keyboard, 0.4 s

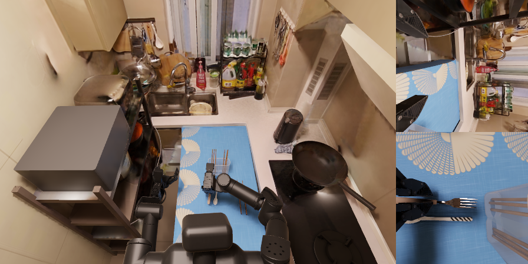R 40 1261 587, 2 98 20, 99 0 -12, 12. L -214 1116 694, 16 28 94, 99 -1 -17, 108. Camera 1306, -2 75 66, 100 3 0

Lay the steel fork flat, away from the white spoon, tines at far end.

R> a44 r2 s34 q3 x12
